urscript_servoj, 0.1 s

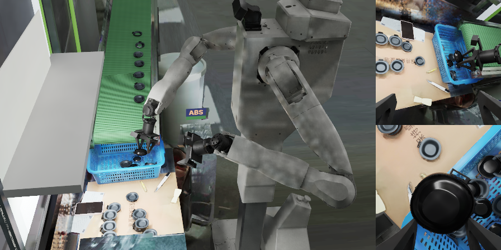R joints -58 -46 93 93 -70 -43 -3, 556 -108 201, 22 33 -92, 76 -65 -5, 54. L joints -34 44 6 -141 84 33 -25, 385 202 420, 71 -46 -53, -15 -84 53, 89. Torso joints -106. Base. Head -6 61. Camera 435 1464 1418, -5 -82 -56, -100 6 0
servoj([-1.0183, -0.8087, 1.6284, 1.6300, -1.2298, -0.7516, -0.0511]) # right
rq_move(102) # right
servoj([-0.6021, 0.7684, 0.0999, -2.4640, 1.4665, 0.5676, -0.4354]) # left
rq_move(3) # left
set_torso([-0.106])
set_base([0.000, 0.000, 0.0000])
set_head([-0.1002, 1.0571])

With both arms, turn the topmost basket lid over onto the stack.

servoj([-1.0267, -0.8393, 1.6332, 1.6753, -1.1735, -0.6674, 0.0059]) # right
rq_move(118) # right
servoj([-0.6084, 0.7659, 0.1011, -2.4369, 1.4821, 0.5542, -0.3334]) # left
set_base([0.000, 0.000, -0.0005])
set_head([-0.1002, 1.0585])
